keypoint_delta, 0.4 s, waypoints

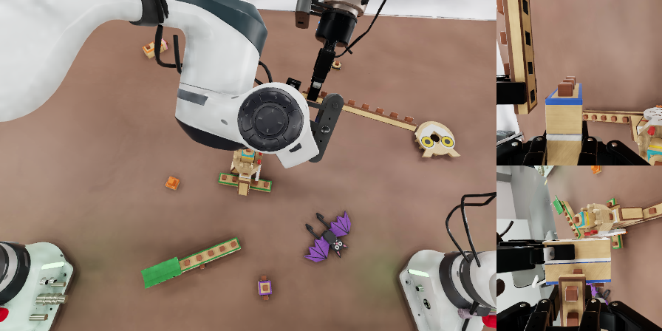R 166 512 380, -26 60 -76, 21 80 56, 32. L 103 534 347, 21 81 55, -30 59 -75, 32. Camera 790, 3 93 37, 100 -3 0

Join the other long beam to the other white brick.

R495505499500525521486474485 L498499498510481526491518478
